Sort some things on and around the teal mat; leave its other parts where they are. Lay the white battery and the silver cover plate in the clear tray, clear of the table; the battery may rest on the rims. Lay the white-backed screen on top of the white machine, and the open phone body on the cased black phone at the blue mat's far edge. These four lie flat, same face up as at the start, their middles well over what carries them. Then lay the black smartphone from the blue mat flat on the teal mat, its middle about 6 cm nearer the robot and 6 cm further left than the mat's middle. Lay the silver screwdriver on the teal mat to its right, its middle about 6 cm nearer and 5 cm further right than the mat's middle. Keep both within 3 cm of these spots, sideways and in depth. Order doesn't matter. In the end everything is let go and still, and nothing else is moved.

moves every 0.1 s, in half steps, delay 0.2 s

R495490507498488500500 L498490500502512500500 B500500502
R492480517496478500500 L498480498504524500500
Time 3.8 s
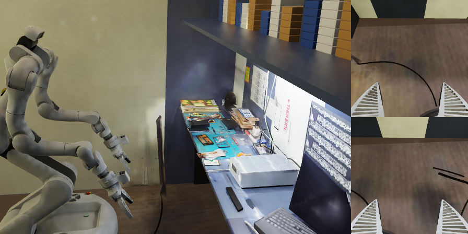C520 R444760618550586504510499401119e325655616 L427761735548587507512501401119e310654733 E500533

R486476518494470501500 L494474503508532501500
R484472518492466501500 L491470507508536501500
R482468516492460499500 L491468509510542499500
R481466520492458497500 L491466511512544499500
R480464518488456497500 L493460509512548497500
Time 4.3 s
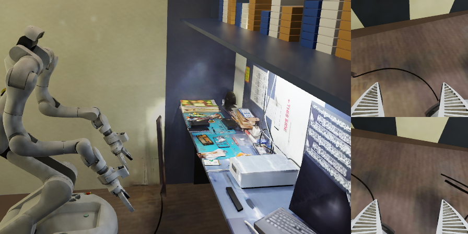C520 R441753625548586514537495407119e323655605 L426754734549587496483505402119e309650746 E500533

R479462524488454497500 L497454510513550495500
R479458524486452496500 L495454509515552494500
R481456524487448494500 L495452507517554494500
R487450525485448492500 L493450505519556494500
R489448527483446490500 L495450505519558494500
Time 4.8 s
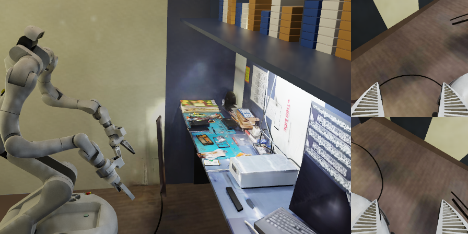C520 R434742634541587527574485435119e326650582 L425742734547586483439518423119e311635769 E500533

R488446533483444490500 L495448505521558494500
R490444531483444490500 L497446506523558493500
R494442532481446490500 L498444504525560493500
R494442534479444489500 L496446502525560495500
R496438534477444489500 L498444504527560497500
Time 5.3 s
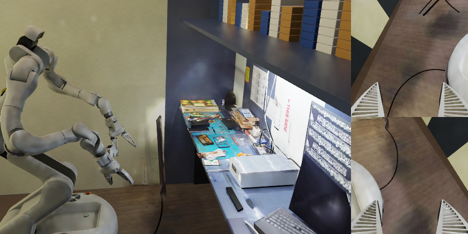C520 R428732642533589532594474476119e337642566 L423731734541588477413531462119e318620783 E500533

R500436532475446489500 L498444504529560497500
R504436535477446491500 L502442504528560499500
R508436535477448493500 L502442502528560501500
R508436537477448493500 L507440505526558501500
R505436541478448495500 L508442503526556503500e536486502
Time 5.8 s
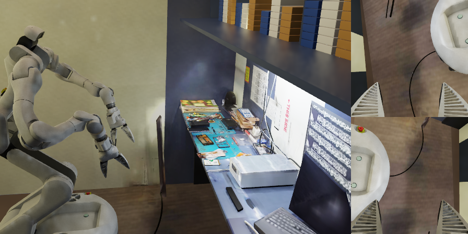C520 R422720650521594525591472530119e358634562 L420719734528594479407532520119e328605790 E500533

R501440542478448499500e607466533 L508446503526554505500e542496499
R499444540478448501500e633432532 L508448497521552507500
R516438538482452500500 L514446502519550506500
R528434536482456498500 L514448502519548508500
R518444532484460500500e612402554 L512454499517544508500e593418501
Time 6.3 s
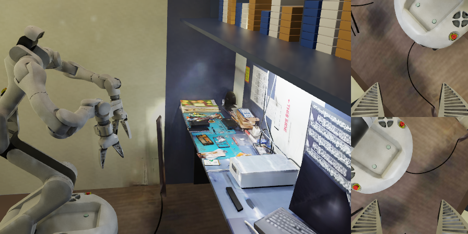C520 R416708660507599511565487575119e386622570 L417707734510599490429514569119e342598790 E500533

R520446535486462500500 L531436514517542506500e595398497
R518454532488464503500 L540430517514540504500e588400491
R503464527489466507500e558432553 L542432515514538504500e583404484
R506476515494482501500 L545444510508524499500e552436488
R515486510498494496500 L546456502503508492500
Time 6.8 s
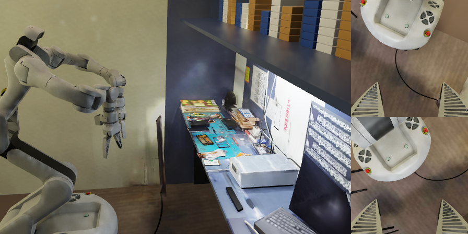C520 R415699666499600500541500591119e404606580 L415701735497600499454499589119e357586789 E500533

R504498502 L516484500
hold
hold
hold
hold
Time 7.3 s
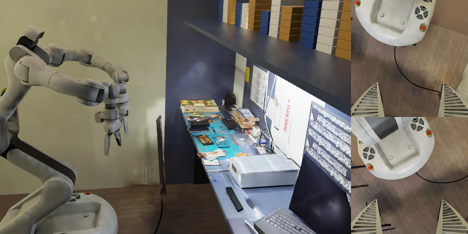C520 R416698667500600500539500592119e408602583 L419697735500600500456500590119e362581788 E500533

hold
B505499500
B510499500
B515499500
B519498500
B521498500
B522497500
B522497500
B522497500
B522497500
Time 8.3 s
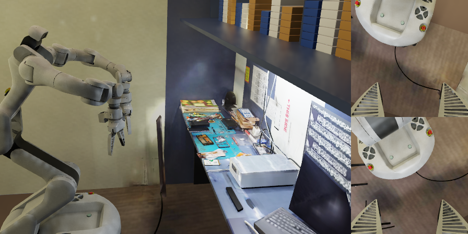C520 R422698667500600500539500592119e413602584 L425697735500600500456500590119e367581788 E500533

B522497500
B522496500
B522496500
B522496500
B522496500
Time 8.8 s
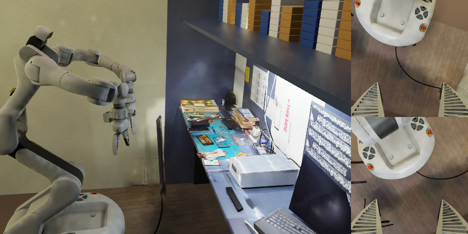C520 R429698668500600500539500592119e420602584 L432697736500600500456500590119e374581789 E500533

B522497500
B522497500
B522497500
B522497500
B522496500
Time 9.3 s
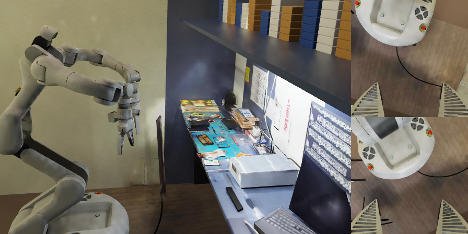C520 R435698668500600500539500592119e426602585 L438697736500600500456500590119e381581789 E500533

B522496500
B522496500
B522496500
B522497500
B522497500
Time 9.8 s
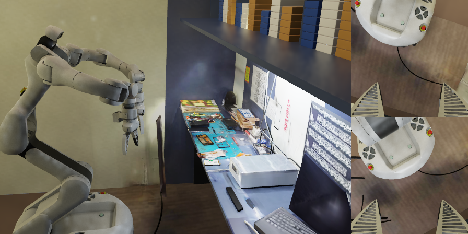C520 R442698668500600500539500592119e433602585 L445697736500600500456500590119e387581789 E500533

B522497500
B522496500
B522496500
B522496500
B522496500
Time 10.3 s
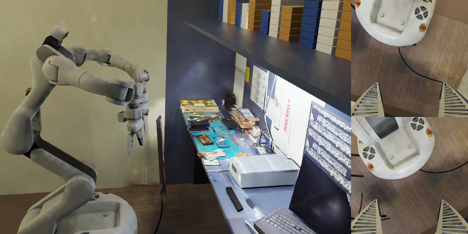C520 R447698668500600500539500592119e438602585 L450697737500600500456500590119e393581789 E500533

B522497500
B522497500
B522497500
B522496500
B523496500
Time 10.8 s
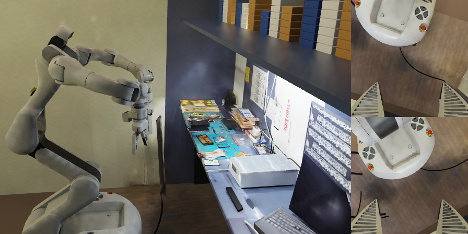C520 R454698669500600500539500592119e445602585 L457697737500600500456500590119e400581790 E500533

B523496500
B523496500
B522497500
B522497501
B522497500
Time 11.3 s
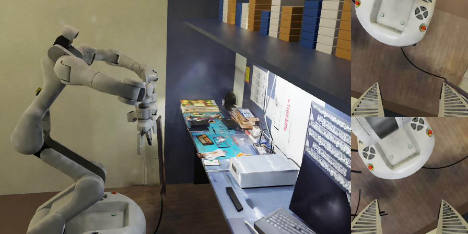C520 R460698669500600500539500592119e451602586 L463697737500600500456500590119e405581790 E500533

B522496500
B522496500
B522496500
B522496500
B522497500
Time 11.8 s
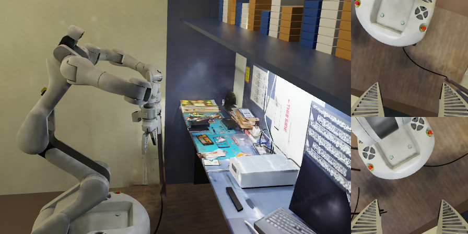C520 R466698669500600500539500592119e457602586 L469697737500600500456500590119e412581790 E500533

B522497500
B522497500
B522496500
B522496500
B522496500
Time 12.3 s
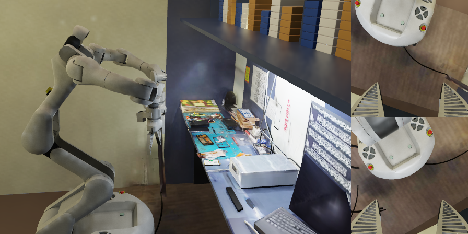C520 R473698669500600500539500592119e464602586 L476697738500600500456500590119e418581790 E500533

B522496500
B522497500
B522497500
B522497500
B522496500
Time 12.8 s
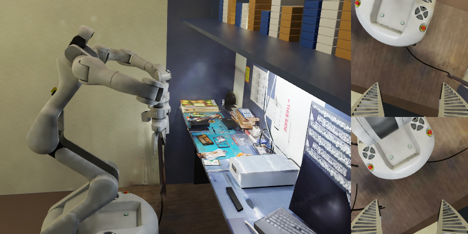C520 R480698670500600500539500592119e471602586 L483697738500600500455500590119e425581791 E500533

B522496500
B522496500
B522496500
B522497500
B522497500
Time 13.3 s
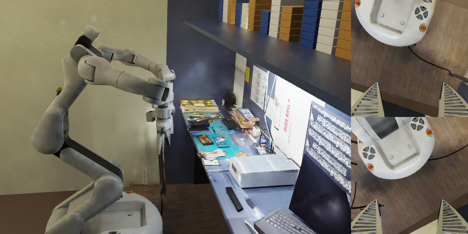C520 R485698670500600500539500592119e476602587 L488697738500600500455500590119e431581791 E500533

B522497500
B522497500
B522496500
B522496500
B522496500
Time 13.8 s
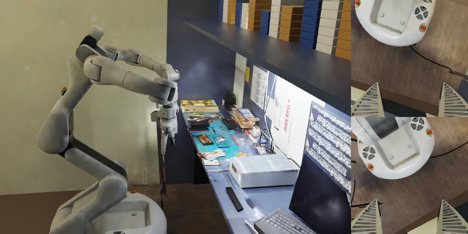C520 R492698670500600500539500592119e483602587 L495697738500600500455500590119e438581791 E500533

B523496500
B523496500
B523497500
B522497500
B522497500
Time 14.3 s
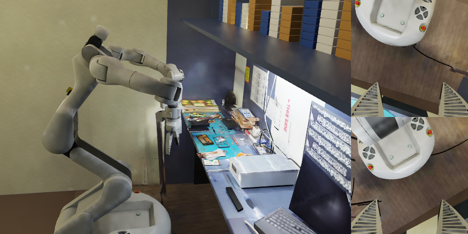C520 R499698671500600500539500592119e490602587 L502697739500600500455500590119e444581791 E500533

B522497500
B522496500
B522496500
B522496500
B522496500
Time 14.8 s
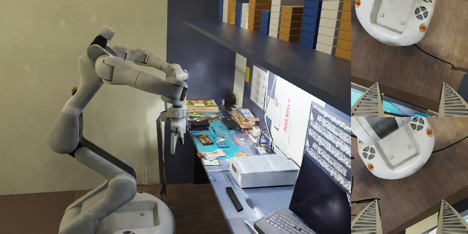C520 R505698671500600500539500592119e496602588 L508697739500600500455500590119e450581792 E500533

B522497500
B522497500
B522497500
B522496500
B522496500
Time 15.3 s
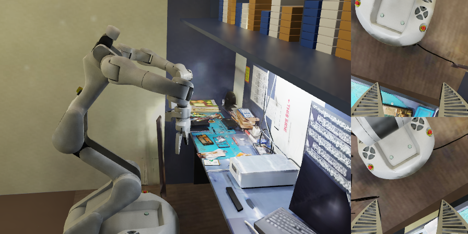C520 R511698671500600500539500592119e502602588 L514697739500600500455500590119e456581792 E500533

B522496500
B522496500
B522497500
B522497500
B522497500
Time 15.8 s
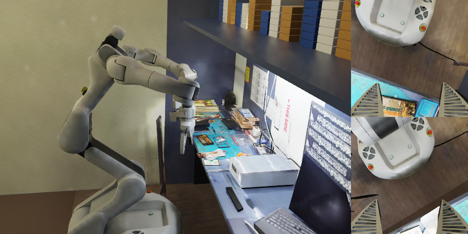C520 R517698671500600500539500592119e508602588 L520697739500600500455500590119e463581792 E500533

B522496500
B522496500
B522496500
B522496500
B522497500
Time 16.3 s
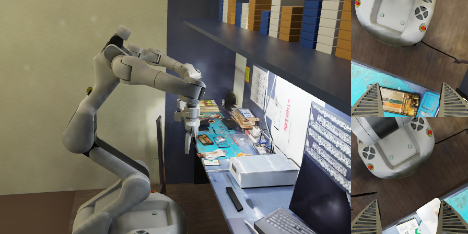C520 R524698672500600500539500592119e515602588 L527697740500600500455500590119e469581793 E500533

B522497500
B522497500
B522496500
B522496500
B522496500
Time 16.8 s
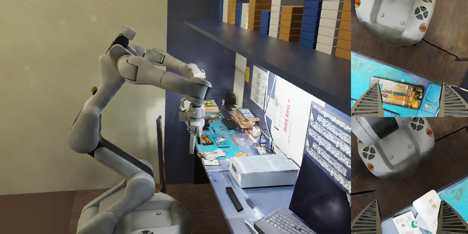C520 R530698672500600500539500592119e521602589 L533697740500600500455500590119e475581793 E500533

B523496500
B523497500
B523497500
B522497500
B522496500
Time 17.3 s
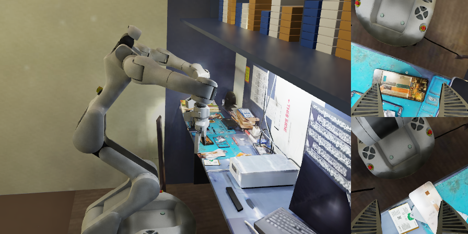C520 R537698672500600500539500592119e528602589 L540697740500600500455500590119e482581793 E500533

B522496500
B522496500
B522496500
B522497500
B522497500
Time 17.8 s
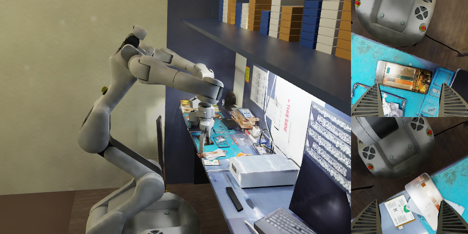C520 R543698672500600500539500592119e534602589 L546697741500600500455500590119e488581793 E500533

B522497500
B522496500
B522496500
B522496500
B522496500
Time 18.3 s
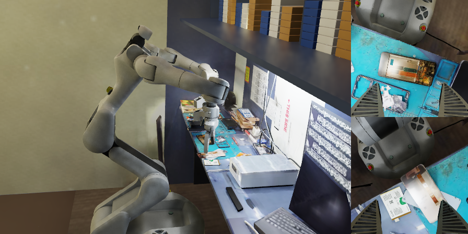C520 R550698673500600500539500592119e541602590 L553697741500600500455500590119e495581794 E500533

B522497500
B522497500
B522497500
B522497500
B522496500
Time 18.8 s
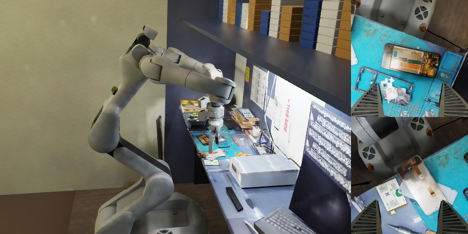C520 R555698673500600500539500592119e546602590 L558697741500600500455500590119e501581794 E500533

B522496500
B522496500
B522496500
B522496500
B522497500
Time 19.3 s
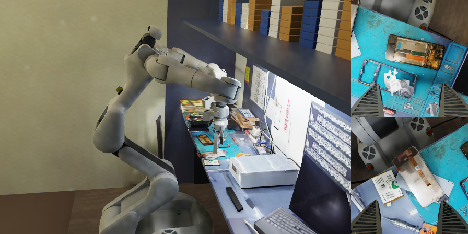C520 R562698673500600500539500592119e553602590 L565697741500600500455500590119e507581794 E500533

B517497500
B512497500
B508498500
B505498500
hold
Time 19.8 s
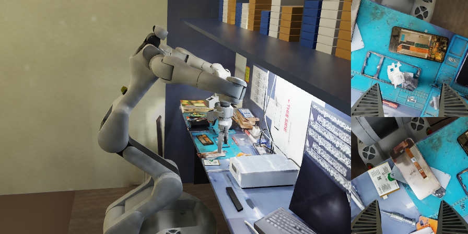C520 R567698673500600500539500592119e557602590 L570697742500600500455500590119e512581794 E500533

hold
hold
hold
R496504503500494500463
R489506507500488502463
R480512512500478502483e514474516
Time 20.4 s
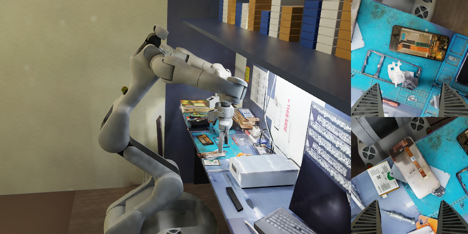C520 R567698674500600500538500592099e559601591 L570697742500600500455500590119e512581794 E500533

R476514515500474500500e521464523
R477510525498466498500
R468514528498458500500
R462520530498456502500
R462520528498458500500e522466553
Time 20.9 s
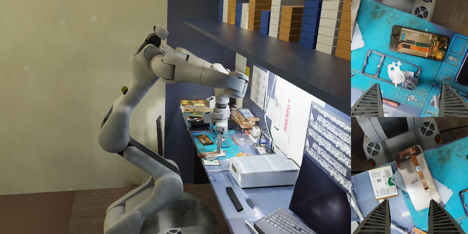C520 R560703677500600498513502599080e562597597 L570697742500600500455500590119e512581794 E500533

R467518524498464500500e524456553
R479506526498470498500
R482506518498478500500
R484508512500482500500e510468531
R491506505500490500500e509468521
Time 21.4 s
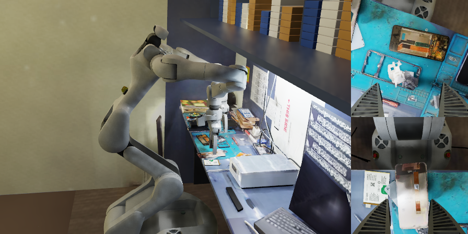C520 R552707683500600496484504599080e565591607 L570697742500600500455500590119e512581794 E500533

R503496504
R500498502
hold
hold
hold
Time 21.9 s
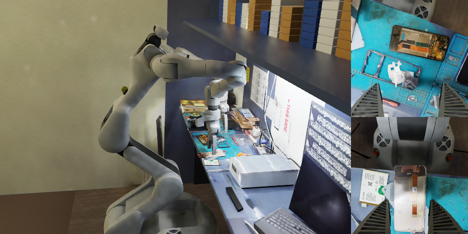C520 R552707684501600496481504598080e566588610 L570697742500600500455500590119e512581794 E500533

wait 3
R500502500
R500504500
R498506498
R496508498e504474515
R498508500e506470517
R509500505
R506502501
R502506498
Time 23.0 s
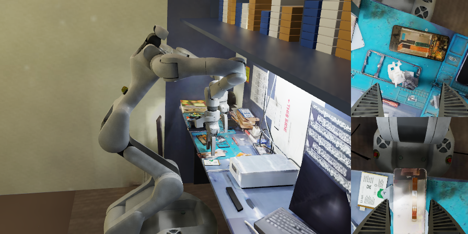C520 R551709684500600496480504598080e567585612 L570697742500600500455500590119e512581794 E500533

R502506498e503488508
R502508500e503486510
R506504503
R504502500
R504504498
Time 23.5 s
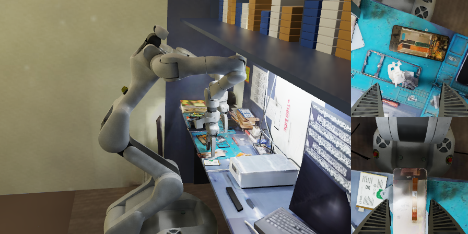C520 R551710683500600496480504598080e567584613 L570697742500600500455500590119e512581794 E500533

R504506498
R502504500
R500504500
R500506500e501492508
R500506500e501492508
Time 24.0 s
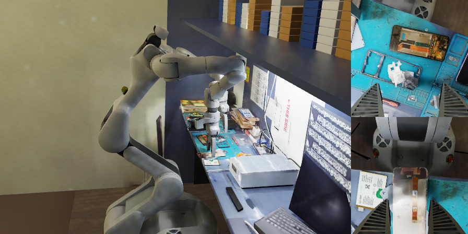C520 R551711683500600496480504598080e567583614 L570697742500600500455500590119e512581794 E500533

R506502503
R506504501
R504504498
R500504498
R500506500
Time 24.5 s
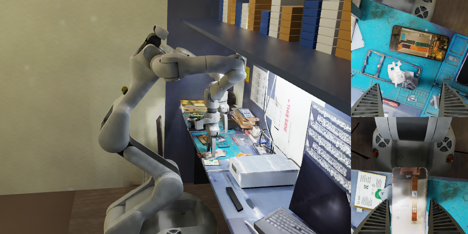C520 R551712683501600496480504598080e567583615 L570697742500600500455500590119e512581794 E500533

R500506500
R500506500
R500506500
R500506500
R502506500
R502506500
R500506500
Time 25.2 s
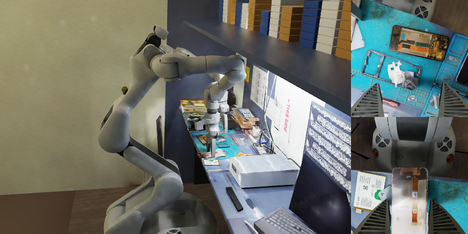C520 R551712683501600496481504598080e567583615 L570697742500600500455500590119e512581794 E500533

R500506500
R500500500
hold
R500498500
hold
R500496498
R500494498
R502496498
hold
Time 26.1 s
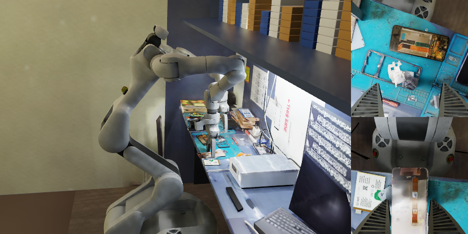C520 R551712683500600496481504598080e567583615 L570697742500600500455500590119e512581794 E500533

hold
R502498500500500500473
R502498500500500500473
R500498500500500500487
R500498500500500500488
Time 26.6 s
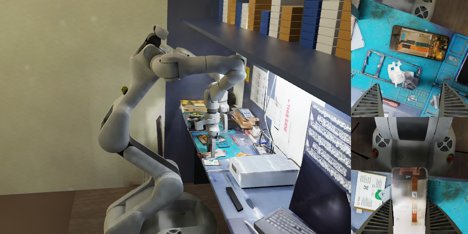C520 R551712683501600496481504598067e567583614 L570697742500600500455500590119e512581794 E500533

R500500500500500500488
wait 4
R500490500500502500490
R498480500500506500490
R500478500502518500490
R502482498502528500490
R504482497502538500490
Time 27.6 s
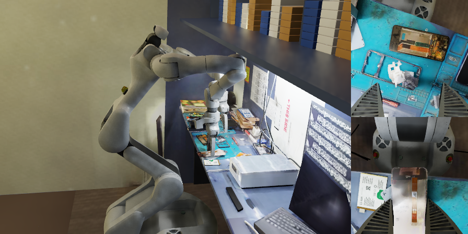C520 R551709683500600496489504599067e567582613 L570697742500600500455500590119e512581794 E500533

R500480496502544500490
R499480494502550498490
R499480492504556498490
R501478488506560503490
R504476482505560507490
